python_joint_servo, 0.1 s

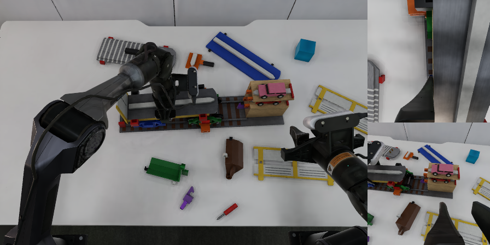R joints 17 45 -21 -22 21 24, 241 -261 232, 75 14 -65, 17 -98 0, 40. L joints -32 134 -102 -3 61 57, 388 50 71, 0 -6 -100, -100 -3 0, 80. Camera 11 5 845, 38 0 -92, -2 -100 -1
right.servo_j([0.295, 0.787, -0.369, -0.379, 0.363, 0.416])
right.gripper.move(0.040)
left.servo_j([-0.565, 2.333, -1.784, -0.047, 1.062, 1.003])
left.gripper.move(0.080)

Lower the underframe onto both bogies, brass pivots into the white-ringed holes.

left.servo_j([-0.566, 2.329, -1.786, -0.045, 1.064, 1.001])
left.gripper.move(0.039)
